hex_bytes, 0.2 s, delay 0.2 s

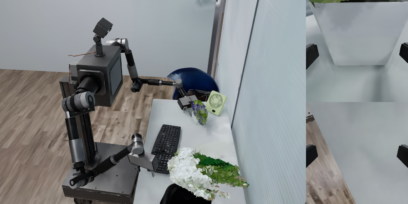R -38 1183 1036, 14 98 13, 89 -7 -46, 82. L 324 1252 1673, 36 26 -90, -93 0 -37, 81. Base. Camera 1285, 0 56 83, 100 0 0

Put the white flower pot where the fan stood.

80080080080080080000182B7FE8CC8008008000AB800800800
